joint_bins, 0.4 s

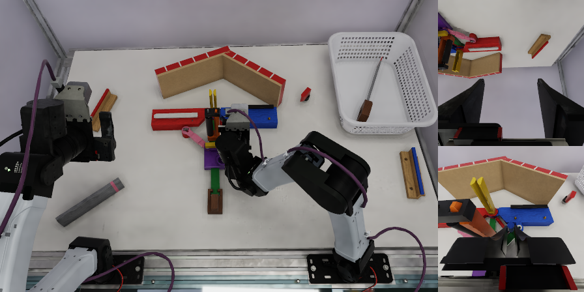R joints 51 113 48 48 50 13, 383 -32 66, 98 -1 -18, -1 -100 1, 15. L joints -6 49 65 -56 -1 -1, 227 284 252, 76 -7 -64, 9 100 0, 83. Camera -177 -14 929, 50 3 -87, 0 -100 -3

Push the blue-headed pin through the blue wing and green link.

123 112 124 117 123 126 0 128 128 128 128 128 128 241
